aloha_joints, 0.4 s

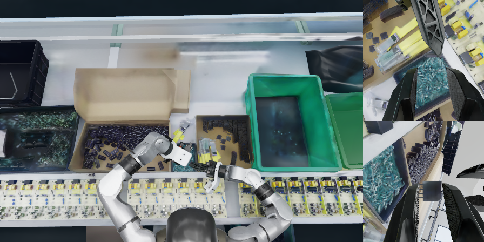R joints -37 -59 35 -8 -35 -41 11, 262 -19 131, 26 91 -34, 0 35 94, 23. L joints -101 56 -82 8 -42 6 -70, 278 11 168, -15 -56 -82, -84 50 -19, 30. Camera 78 21 1006, 39 0 -92, -1 -100 -1
[-1.754, 0.969, -1.439, 0.131, -0.736, 0.101, -1.223, 0.37, -0.654, -1.023, 0.609, -0.135, -0.617, -0.718, 0.195, 0.28]

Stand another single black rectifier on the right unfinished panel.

[-1.727, 0.917, -1.465, 0.108, -0.724, 0.136, -1.153, 0.36, -0.654, -1.022, 0.609, -0.135, -0.617, -0.718, 0.195, 0.22]
